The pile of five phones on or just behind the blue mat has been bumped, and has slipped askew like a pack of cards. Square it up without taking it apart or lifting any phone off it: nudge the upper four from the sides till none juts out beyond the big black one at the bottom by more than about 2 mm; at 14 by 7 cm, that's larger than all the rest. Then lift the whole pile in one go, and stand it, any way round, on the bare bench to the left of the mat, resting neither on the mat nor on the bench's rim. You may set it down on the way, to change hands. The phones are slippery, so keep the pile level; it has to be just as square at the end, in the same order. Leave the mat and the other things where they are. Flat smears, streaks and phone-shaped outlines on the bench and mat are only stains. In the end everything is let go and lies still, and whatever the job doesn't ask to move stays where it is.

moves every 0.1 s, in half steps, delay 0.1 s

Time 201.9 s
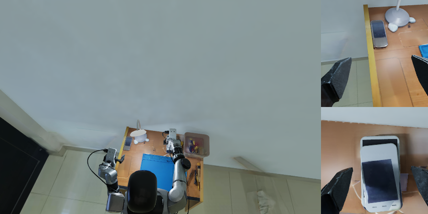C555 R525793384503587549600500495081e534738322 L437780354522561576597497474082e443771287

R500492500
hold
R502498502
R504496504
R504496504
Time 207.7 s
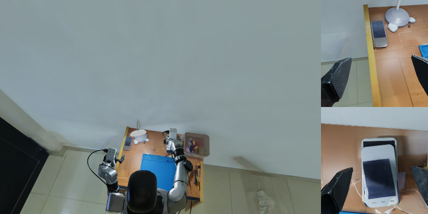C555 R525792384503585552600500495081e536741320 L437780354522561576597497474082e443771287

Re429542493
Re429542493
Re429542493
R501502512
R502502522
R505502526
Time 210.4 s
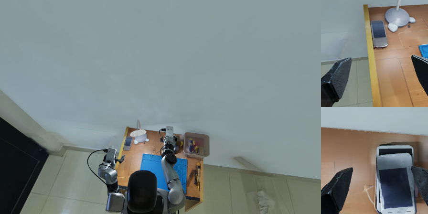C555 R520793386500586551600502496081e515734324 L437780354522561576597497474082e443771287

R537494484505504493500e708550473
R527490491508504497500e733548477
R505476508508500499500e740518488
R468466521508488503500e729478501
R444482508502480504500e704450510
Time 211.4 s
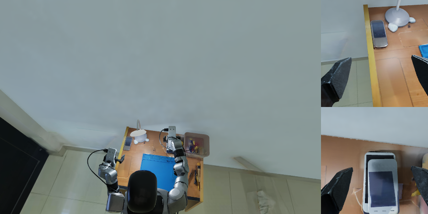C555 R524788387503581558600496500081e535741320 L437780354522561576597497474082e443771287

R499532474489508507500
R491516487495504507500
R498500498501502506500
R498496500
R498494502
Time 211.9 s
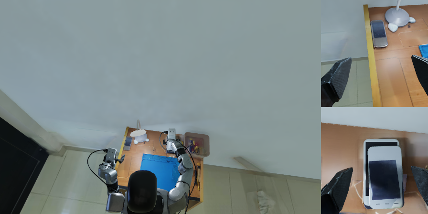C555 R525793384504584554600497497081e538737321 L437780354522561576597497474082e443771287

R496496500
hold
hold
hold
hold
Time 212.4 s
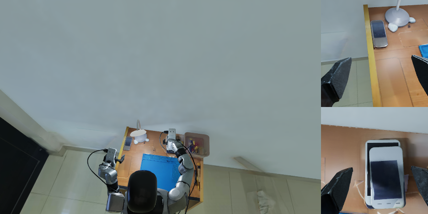C555 R524792384503584554600499496081e539738320 L437780354522561576597497474082e443771287

hold
R503502490
R506506477502502500500
R503512470
R493516471506500501500
R488518483506500501500
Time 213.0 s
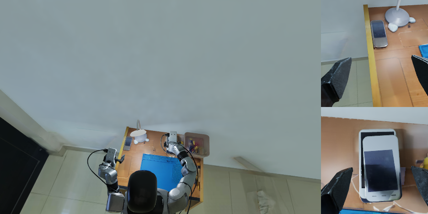C555 R526796379504584554600498495081e543741317 L437780354522561576597497474082e443771287

R487518493
R484512502
R480510500
R488506501
R496504500
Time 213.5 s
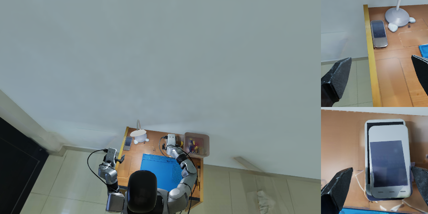C555 R523798378503583556600500494081e543743316 L437780354522561576597497474082e443771287

R502506504
R509508507
R513516511
R507520513
R505518512
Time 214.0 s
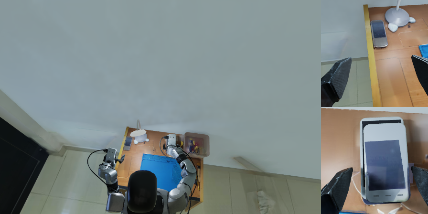C555 R524800379503583555600500494081e542744316 L437780354522561576597497474082e443771287

R505516510
R503512510
R501512510
R501512508
R503512506
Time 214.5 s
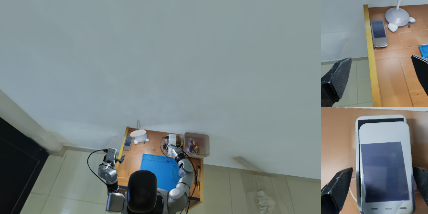C555 R525804380503583555600500493081e539744317 L437780354522561576597497474082e443771287

R501512506
R500508504
R500506504
R498502502
R500502502502498496460
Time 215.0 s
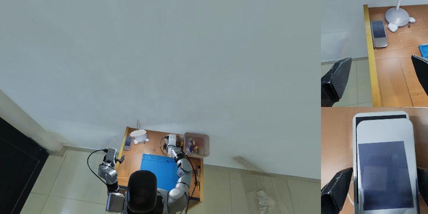C555 R526806381504583555600500493081e537745318 L437780354522561576597497474082e443771287

R496500502502496498460
R498500502500496498460
R498500500500498498460
R500500500500500498460
hold
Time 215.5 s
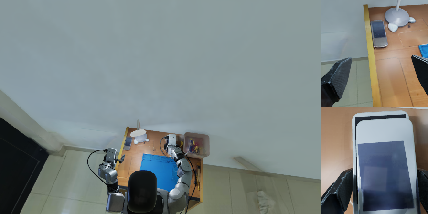C555 R525805381503583556600500494071e537744318 L437780354522561576597497474082e443771287

hold
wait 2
R500496500
R498490500
R498480500
R500472502
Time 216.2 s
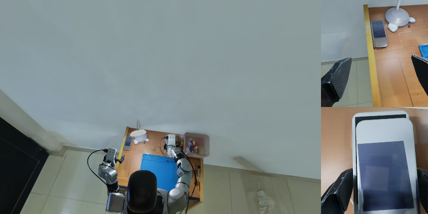C555 R525805380504584555600497496071e538744318 L437780354522561576597497474082e443771287

R501462506
R497454510507500505490
R493458509507496505490
R491464507507494505490
R486474501505490506490
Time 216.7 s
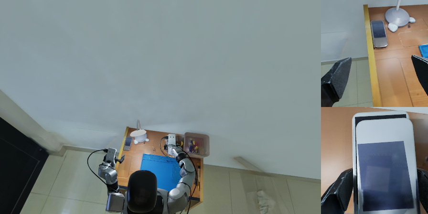C555 R525801378504584554600496498071e541743317 L437780354522561576597497474082e443771287

R488478499505488506490
R485480495505484506490
R483482494505482506490
R479484490507478505490
R479482490507476505490
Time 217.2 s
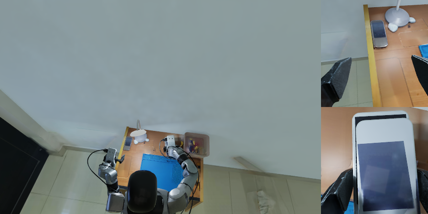C555 R522800374497585553599497510071e545742315 L437780354522561576597497474082e443771287

R479482486507472505490
R475480486507470505490
R472482483507468505490
R470482481507466505490
R472482477507464505490
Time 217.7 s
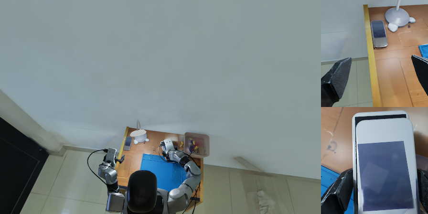C555 R517800367482585550593498536071e550741312 L437780354522561576597497474082e443771287

R470482477507464505490
R467482475505462506490
R465480475505462506490
R467480475507460505490
R466478477507460507490
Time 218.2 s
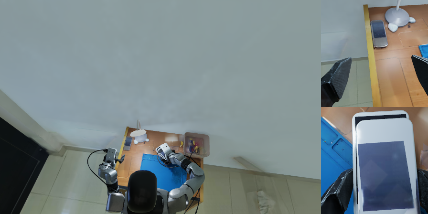C555 R512801358468586541579500562071e553739311 L437780354522561576597497474082e443771287

R464478480507460507490
R462476480507460507490
R464478480507460507490
R464480478507462507490e506498495
R466480477507462507490e504500498
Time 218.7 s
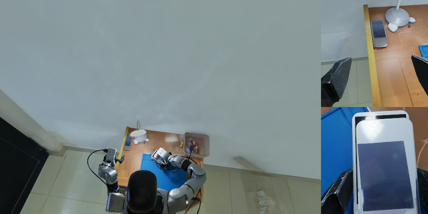C555 R506800350457585529556501583071e554737311 L437780354522561576597497474082e443771287

R466480479507464507490
R466480481505466508490
R468480481505468508490
R468480483505470510490
R468480481505470510490
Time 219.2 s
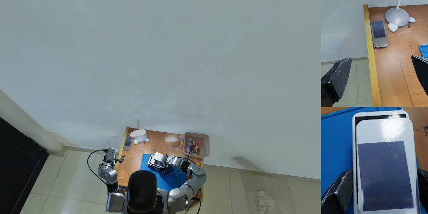C555 R501800343450585517533501594071e554737311 L437780354522561576597497474082e443771287

R470482485505472508490
R473482487505474508490
R473482489503478508490
R473482489503480508490
R473484493503484508490
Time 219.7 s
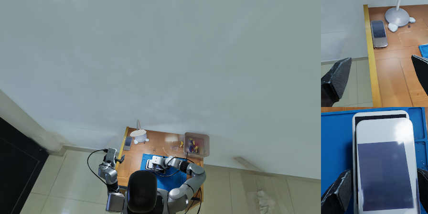C555 R498800338448585508516501599071e553737312 L437780354522561576597497474082e443771287

R475488494503486508490
R480492500503490510490
R482496504503494508490
R487502509503498508490
R488506505501500508490
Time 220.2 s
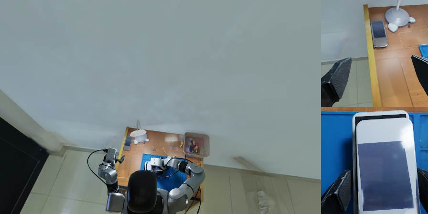C555 R496801337447584504509501600071e552738312 L437780354522561576597497474082e443771287

R491506507501500508490
R491504507503500508490
R489500507503500508490
R489500507503500506490
R489500507501502506490
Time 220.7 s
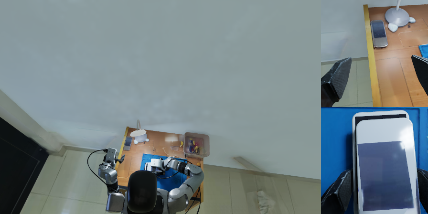C555 R496805337447584504509501600071e551740312 L437780354522561576597497474082e443771287

R489498507501502508490
R490496505501502508490
R490496505501500506490
R490496505
R492496505
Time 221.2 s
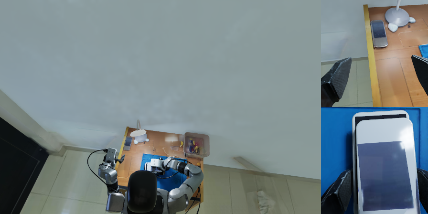C555 R496805337445584504508501600071e551740312 L437780354522561576597497474082e443771287

R492496505
R490496503
R492496503
R492496503
R490496503
R492496503
R494496503
R494496503
R492496503
R494496503
R496498502
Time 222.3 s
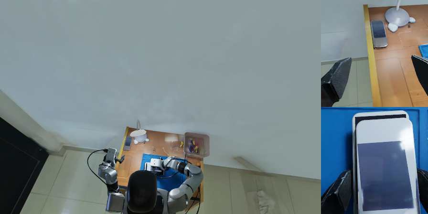C555 R495805337445583504509501600071e551741312 L437780354522561576597497474082e443771287

R496498502
R496498502
hold
hold
hold
R498498500500500502514 L506500497500504500500
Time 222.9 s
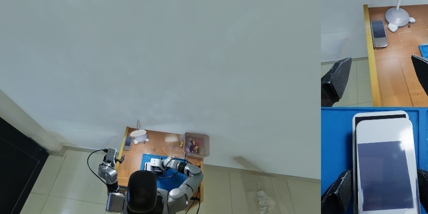C555 R495805337444583504509501600071e551741312 L437780354522561576597497474082e443771286

R498498500500500502511 L512502497500508500500
R500498500500500500510 L525504493498516502500
R514508495497502494500 L537502490498524504500
R514496497497502494500 L553504485498532504500
R510482497 L560504482498538504500
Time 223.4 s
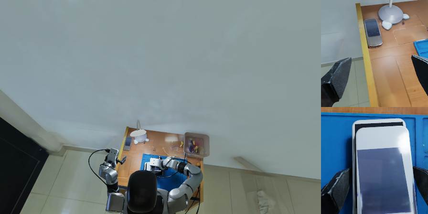C555 R494804338443582505509500600081e551740312 L442781353530562573593498464082e441771285

R512458497 L564506481499540506500e475496486
R512440497 L566506481497542506500e471494491
R524438496499500506500 L570506479496542504500
R531446491499500510500 L570506479496540502500
R549458491500500518500 L564506480498540504500
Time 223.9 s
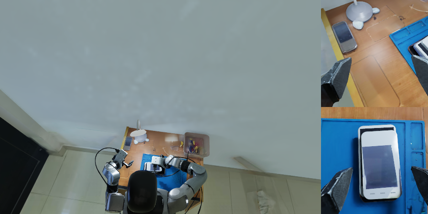C555 R499793338443582506510499599081e556734310 L456782348548565559578500437082e438770284

R559468488500498524500 L560506482498538504500
R550478493502498522500 L545504487498528502500e479490508
R554478501506498520500 L539504488498524502500e477490512
R566476499504498522500 L539504486496524502500
R580476500504500524500 L545502487498526500500
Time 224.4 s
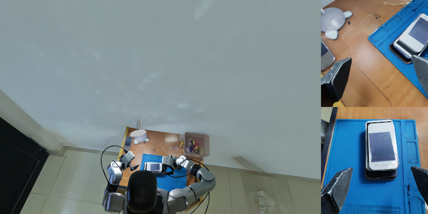C555 R512788335430571505510502600081e564730301 L467784344558568545561500420082e435769285

R578474500506500523500 L549504487498532502500
R574474501504502524500 L553508485496534504500
R555482503504502516500 L539506488496526504500
R541486504503502510500 L535506486496522504500
R528492501503502506500 L533504489498522502500e490488521
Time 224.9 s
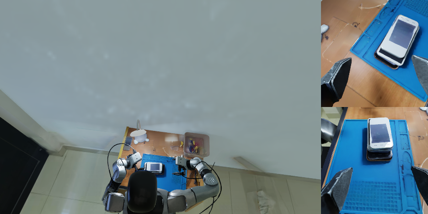C555 R524784335420560506508501600081e566730295 L477785341565570530542500409082e435768290

R526496499501502506500 L535504490498524502500e488486523
R518498500 L523504494498516500500
R512498501 L521502494498512500500
R510500501 L516500496500510502500
R510502499 L516498498500510502500
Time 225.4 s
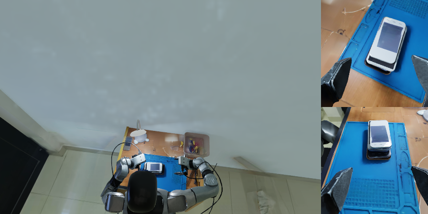C555 R526783335418557506507500600081e566731295 L483786339567571520529500404082e434766293

R510502499 L514500501500508500500
R510502501 L512500501500508500500
R508502501 L514498501500508500500e495492515
R506502499 L514496501500508500500e496490517
L510498501
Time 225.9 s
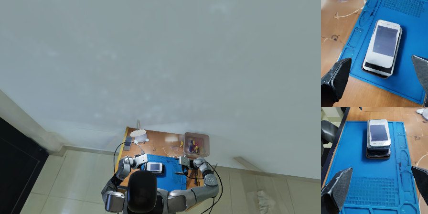C555 R527783335418557507509501600081e566731295 L486786338567572515522500402082e434765295

L504498502
L501498506
L499496506
L499494506
L499494506
L499494508
L499494506
L499496506
